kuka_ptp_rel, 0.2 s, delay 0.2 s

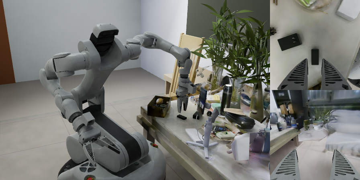R joints -126 9 8 -163 2 -18 10, 336 -267 174, 93 -2 -38, -2 -100 0, 119. L joints 148 53 -82 -123 -65 75 -21, 100 567 64, 0 0 -100, -3 -100 0, 47. Base. Camera 1150 -855 846, -69 64 -34, 68 73 0

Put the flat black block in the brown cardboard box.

L: PTP_REL {A1 3.62, A2 0.96, A3 -0.26, A4 0.98, A5 -2.37, A6 -3.24, A7 2.30}
L: GRIP(48.7)
